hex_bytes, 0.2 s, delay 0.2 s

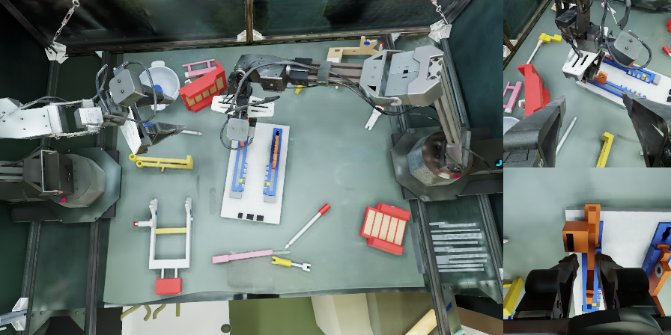R -32 808 321, -6 96 -28, 99 3 -12, 17. L -167 621 282, 76 56 33, 41 -2 -91, 63. Camera 861, -1 97 26, 100 1 0

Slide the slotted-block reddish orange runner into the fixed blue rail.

8367F276F80080E805C63800800800800800800000
